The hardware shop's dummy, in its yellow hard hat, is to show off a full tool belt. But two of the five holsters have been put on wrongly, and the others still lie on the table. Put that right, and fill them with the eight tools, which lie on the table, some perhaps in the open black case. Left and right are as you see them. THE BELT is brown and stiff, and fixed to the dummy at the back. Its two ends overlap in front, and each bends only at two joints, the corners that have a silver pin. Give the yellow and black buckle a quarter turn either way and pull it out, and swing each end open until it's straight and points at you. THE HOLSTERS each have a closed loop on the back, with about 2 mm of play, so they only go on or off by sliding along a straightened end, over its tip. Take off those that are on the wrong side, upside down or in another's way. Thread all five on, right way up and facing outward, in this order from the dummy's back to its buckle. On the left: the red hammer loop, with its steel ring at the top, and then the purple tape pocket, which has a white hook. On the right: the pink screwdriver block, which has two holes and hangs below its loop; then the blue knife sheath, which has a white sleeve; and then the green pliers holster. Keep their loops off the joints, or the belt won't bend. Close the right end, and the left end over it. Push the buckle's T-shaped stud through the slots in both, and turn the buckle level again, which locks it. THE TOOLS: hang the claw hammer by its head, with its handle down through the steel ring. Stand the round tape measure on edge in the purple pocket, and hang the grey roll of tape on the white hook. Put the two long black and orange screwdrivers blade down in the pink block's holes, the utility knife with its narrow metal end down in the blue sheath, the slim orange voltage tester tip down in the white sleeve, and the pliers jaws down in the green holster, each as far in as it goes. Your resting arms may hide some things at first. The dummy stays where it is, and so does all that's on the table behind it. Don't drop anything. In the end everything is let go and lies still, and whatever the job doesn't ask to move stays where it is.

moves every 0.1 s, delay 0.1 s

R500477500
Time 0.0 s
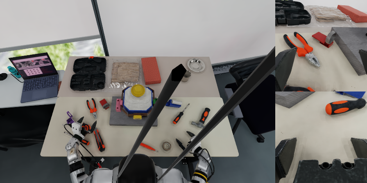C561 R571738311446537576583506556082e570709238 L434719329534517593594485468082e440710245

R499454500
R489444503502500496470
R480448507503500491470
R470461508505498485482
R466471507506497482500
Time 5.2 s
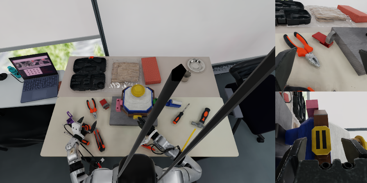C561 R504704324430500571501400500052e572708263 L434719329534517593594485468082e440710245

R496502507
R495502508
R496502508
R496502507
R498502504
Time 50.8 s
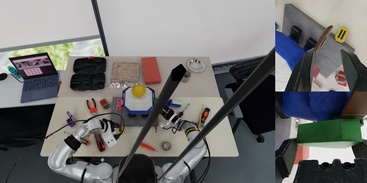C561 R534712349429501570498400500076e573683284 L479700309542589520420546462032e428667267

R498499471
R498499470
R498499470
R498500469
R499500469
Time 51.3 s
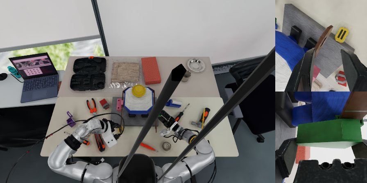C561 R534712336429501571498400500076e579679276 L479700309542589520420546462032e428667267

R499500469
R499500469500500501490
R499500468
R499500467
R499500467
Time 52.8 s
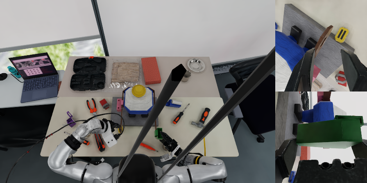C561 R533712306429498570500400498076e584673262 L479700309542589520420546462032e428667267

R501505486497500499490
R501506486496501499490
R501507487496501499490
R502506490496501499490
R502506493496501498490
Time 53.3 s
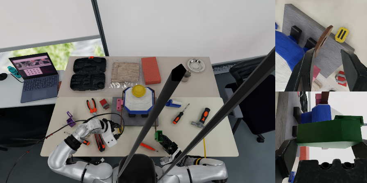C561 R533711303429497570501400497076e584672261 L479700309542589520420546462032e428667267

R502507494496501498490
R501507494496500498490
R501508494496500498490
R501506495497500499490
R501503497
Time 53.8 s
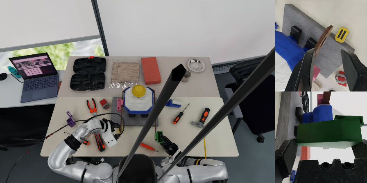C561 R534712302429499570500400499076e584672261 L479700309542589520420546462032e428667267

hold
hold
hold
hold
R509503499501499492490
R518504499503497485490
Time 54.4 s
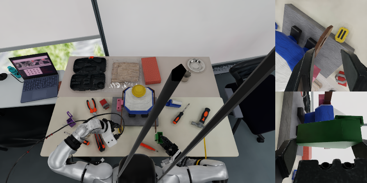C561 R534712301429501570499400500076e584671260 L479700309542589520420546462032e428667267

R524505499504495479490
R524506499504494479490
R524506501504494478490
R525506502504494478490
R526506505504494478490
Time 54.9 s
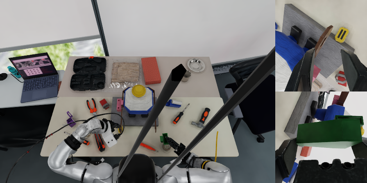C561 R544714301427519566469405493076e583664255 L479700309542589520420546462031e428667267

R527507506505495478490
R528507509505495478490
R529507510505495477490
R530507513505495477490
R530507515506495477490
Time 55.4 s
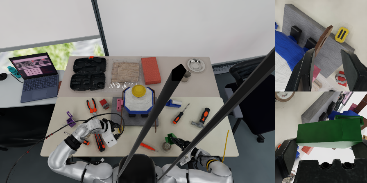C561 R555718303430538561442420484076e582661253 L479700309542589520420546462031e428667267

R531507519506495477490
R530508521506495477490
R531508523506495477490
R531508524506496477490
R532508527506496476490
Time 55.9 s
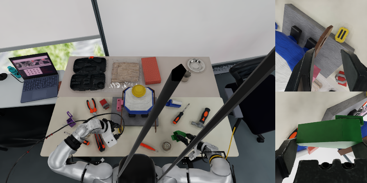C561 R567722309440555558422444473076e583663255 L479700309542589520420546462031e428667267

R532507528507496476490
R532507529507496477490
R530506527507497480490
R524503523506498484490
R517504517505499490490
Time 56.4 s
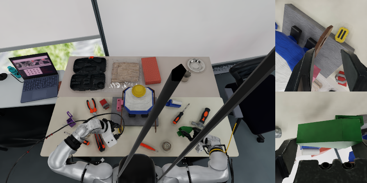C561 R578729318455568558411472464076e584667261 L479700309542589520420546462031e428667267

R510506512504500495490
R507507510504501497490
R507506507503501498490
R506504507503501498490
R505503507503501498490
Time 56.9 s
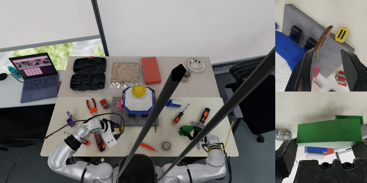C561 R580733320458570558410479461076e584671264 L479700309542589520420546462031e428667267

R504500507503501499490
R505501507503502499490
R505502507503502499490
R504502507503501499490
R504499507504501500490
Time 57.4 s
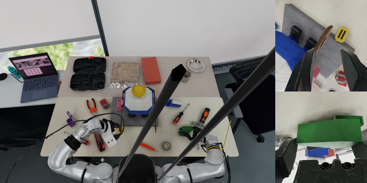C561 R580736321459571558410480461076e584673265 L479700309542589520420546462031e428667267

R504498505503502500490
R504497505
R503497505
R503497504
R503497504
R503497504
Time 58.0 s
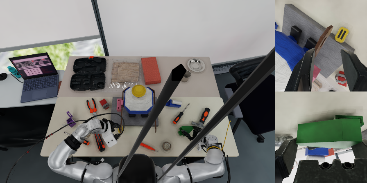C561 R580737321459569559410480460076e584674265 L479700309542589520420546462031e428667267

R503498504
R501498503
R500498503
R499498502
R499498502
hold
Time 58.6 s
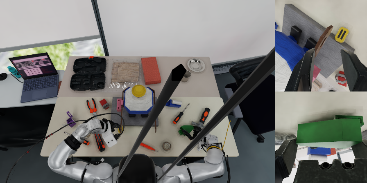C561 R581736322460569560410481462076e584674265 L479700309542589520420546462031e428667267

hold
hold
hold
R500500500500500500514 L499499506504498494523
R501500500500500500508 L497498512508496488523
R503486495500500500506 L495497517511495485513
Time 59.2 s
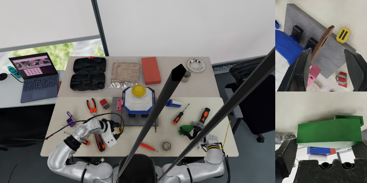C561 R581736322460569560410481462078e583673265 L478700310545586522423550461047e428666266

R506473491 L497495519513495484500
R504466486 L498496519513495483500
R503468485497499500500 L497497519513495483500
R501482489497498500500 L496499519512495483500
R499495493497498500500 L495501519512495484500
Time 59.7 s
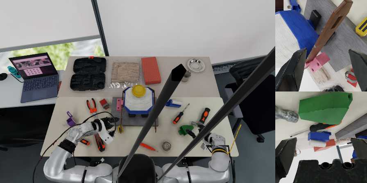C561 R584723319461568562409482463081e584666259 L477699318562567541442574466054e427665260

R499503496 L495502519512495484500
R500503497 L495504518512495484500
R500503497 L495506518512495483500
R500502497 L494507518512494484500
R500502498 L493508519512494484500
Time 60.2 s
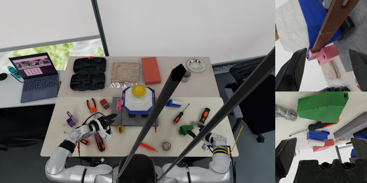C561 R584722319460569561409481462081e583665259 L475701325572541556467591477054e426669260

L493509519512494484500
L492510517511494485500
L492510515509495488500
L493508512508496491500
L495505507505497495500
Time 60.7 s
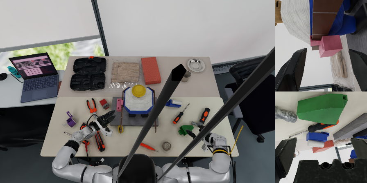C561 R584723318460569560410481462081e583665259 L473706333574513566491599490054e427680264

L496505504504498496500
L498504504504498496500
L498505505504498495500
L497505505504498495500
L497505506504498494500
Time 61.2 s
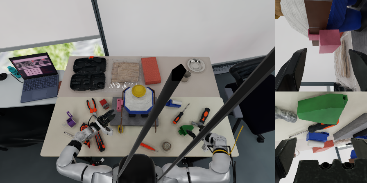C561 R584723318460569560410481462081e583665259 L472708336572503570499600497054e428685266

L497505505503498495500
L498502502502499498500
hold
hold
hold
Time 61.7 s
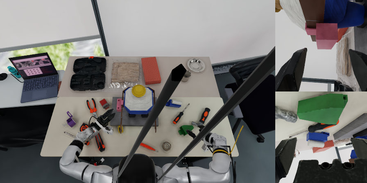C561 R584723318460569560410481462081e583665259 L471710337570497572504600500054e429689267

hold
hold
hold
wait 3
L506500506500500501500
L511499511500500503500
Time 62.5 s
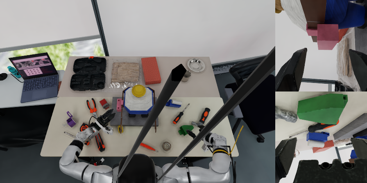C561 R584723318460569560410481462081e583665259 L471709337570497571504600500054e430688267

L513500514500500504500
L510501512499500503500
L509501510499500502500
L506501507
L505500507
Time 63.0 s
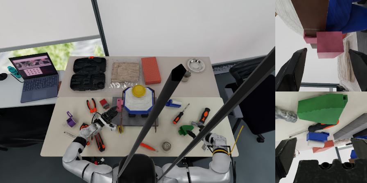C561 R584723318460569560410481462081e583665259 L476709342571500570500600500054e431690270

L505500507500499501500
L506500507
L506500507
L505499505
L502500504
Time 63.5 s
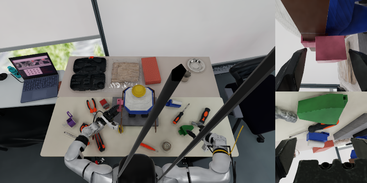C561 R584723318460569560410481462081e583665259 L479709344571500571499600500054e433691272

L501500502
L502499501
L502499501
L502499501500501500460
L501499501500501500460
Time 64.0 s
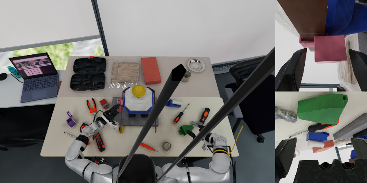C561 R584723318460569560410481462081e583665259 L479709345570501571499600500047e433691273

L500500501500500500460
L501500500500500500469
L501500500500500500469
L501500499500500500469
hold
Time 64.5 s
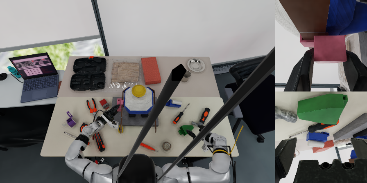C561 R584723318460569560410481462081e583665259 L479709345570501571499600500032e433691273

hold
hold
hold
L500499494
L500499488
L500499480
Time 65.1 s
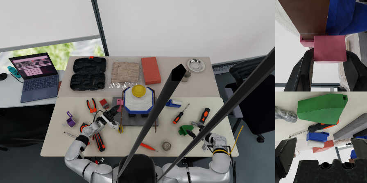C561 R584723318460569560410481462081e583665259 L479709344570501571498600500032e432690272

L500499476
L501499472
L501499472
L501499471
L501499472
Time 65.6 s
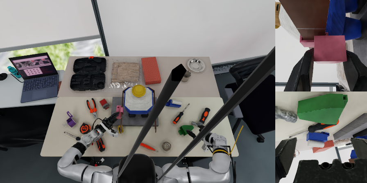C561 R584723318460569560410481462082e583665259 L479709332570501571498600500032e428687263

L501499471
L501500471
L500500471
L500500471
L500500471500501500490
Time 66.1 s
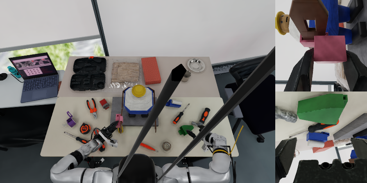C561 R584723318460569560410481462082e583665259 L479709319570501571499600499032e426681256

L501500470
L501500470
L501500469
L501500471
L501501474
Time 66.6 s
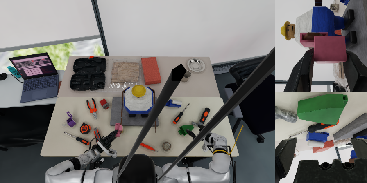C561 R584723318460569560410481462082e583665259 L479709307571502571499600499032e425674253

L501501478
L500501486
L500501488
L500502488
L500503486
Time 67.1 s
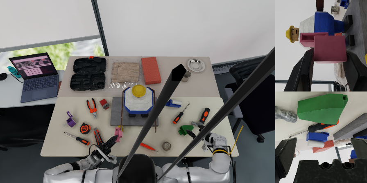C561 R584723318460569560410481462082e583665259 L479708300571500571499600500032e425671252

L500503487
L500503487
L499503487
L499503488
L500502492
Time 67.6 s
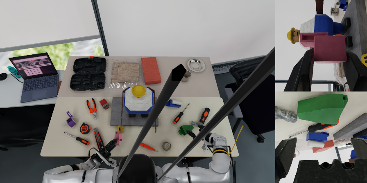C561 R584723318460569560410481462082e583665259 L479708297571500571499600501032e425670251

L500502494
L500503495
L500503495
L500503495
L500503495
L500502497
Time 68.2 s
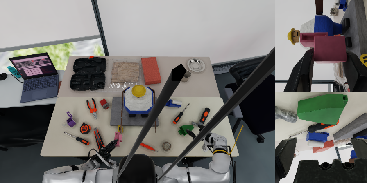C561 R584723318460569560410481462082e583665259 L479709295571501571499600500032e425669251

L500501498
hold
hold
hold
hold
R488492497498495499473 L502498492504504501490
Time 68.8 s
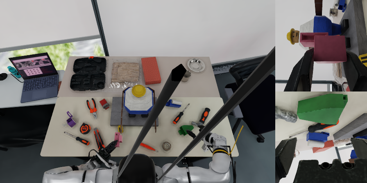C561 R584723318460569560410481462082e583665258 L479709295571501571499600499032e425669251

R475484493496490498473 L504495485507507503490
R467479491494487497485 L505494480509510505490
R466480489493486496500 L505494483510510505490
R465480489493486496500 L506494485511510504490
R465479488493486496500 L506495487511510505490
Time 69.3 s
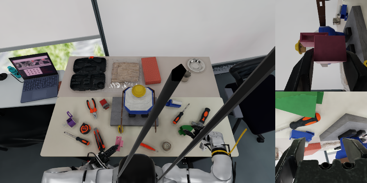C561 R573715315454574549416481450055e583661255 L481707289578497562495599511032e426667251

R465479488493486496500 L504497490510510506490
R465479488493486496500 L504497493510509506490
R465479488494486495500 L504497496510509506490
R476486492496490497500 L503498498508506504490
R476487492496490497500 L502499500508507504490
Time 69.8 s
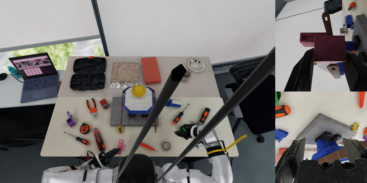C561 R558706311449580532427479435055e582660255 L484704285587495550490596526032e426666252

R472485491496489497500 L502499500509507505490
R466482490495486496500 L503499500510509505490
R466483488494486495500 L503499500511510506490
R466484488494485495500 L502499501511510506490
R471486489495487496500 L502500501510509505490
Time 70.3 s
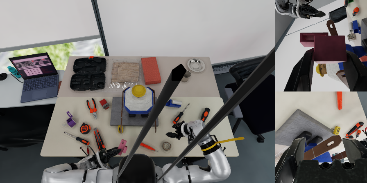C561 R544699307447584515440476423055e582661263 L485703284593494537489590541032e426666253

R471488489495487496500 L501500500511509505490
R468489489494486496500 L501500500513510506490
R473491490494488497500 L501499500511509505490
R472493489493488497500 L501499501511509506490
R468494488492486497500 L502499501512509507490
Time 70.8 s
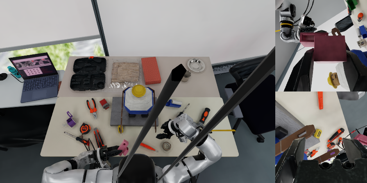C561 R530694302450587498457473414055e576660277 L486703284598497522490582557032e426666253

R472496490493487497500 L501500501511508506490
R473498490493489497500 L501501502511507507490
R469500490492487497500 L501501503512508508490
R470499490493488497500 L501500504510507508490
R471500491493489497500 L501501505510507509490
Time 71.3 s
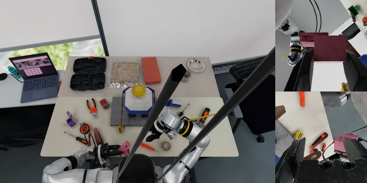C561 R516692297457588478475465410055e565656288 L488702283600504508492571570032e426666254

R470499491494488497500e468485512 L501502505511507509490
R470500491495487497500e467484510 L501501505511506508490
R475500494496490498500 L501501506509505507490
R479502494495492498500 L501501506508504505490
R482500497497493498500 L501500506507504504490
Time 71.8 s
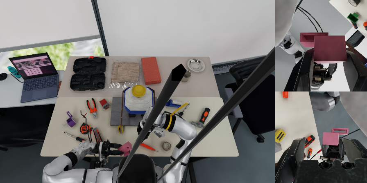C561 R503693293466586463490457410055e552652293 L489703283599514497494560580032e426665255

R486499500500494498500e482487498 L500501506506502504490
R489499500501495499500e485486495 L500500507505502503490
R491500499500496499500 L500499506504501502490
R491501497498496499500 L500499507504501502490
R491499498499497499500 L500499506504501502490
